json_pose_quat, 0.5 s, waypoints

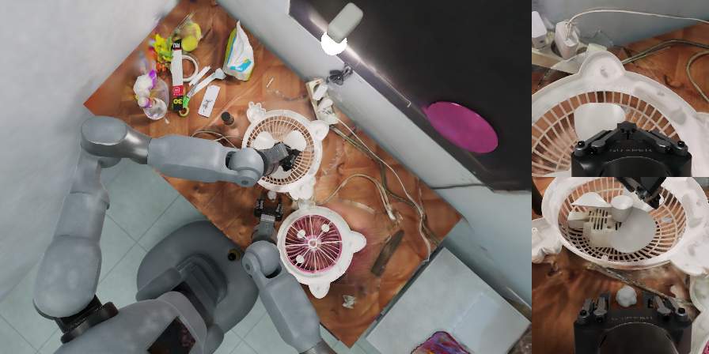R 442 117 24, 47 40 -79, 65 -76 0, 46. L 602 174 58, 60 -15 -78, -23 -97 1, 0. Camera 419 118 1197, 4 5 -100, 79 -61 0
{"right": {"position": [0.442, 0.117, 0.024], "rotation": [0.111, -0.887, -0.327, -0.307], "gripper": 0.046}, "left": {"position": [0.602, 0.174, 0.058], "rotation": [0.045, 0.938, -0.108, 0.325], "gripper": 0.000}}

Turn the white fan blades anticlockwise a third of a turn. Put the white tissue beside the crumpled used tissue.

{"right": {"position": [0.443, 0.120, 0.020], "rotation": [0.111, -0.887, -0.327, -0.306], "gripper": 0.000}, "left": {"position": [0.606, 0.251, 0.056], "rotation": [0.039, 0.939, -0.107, 0.324]}}
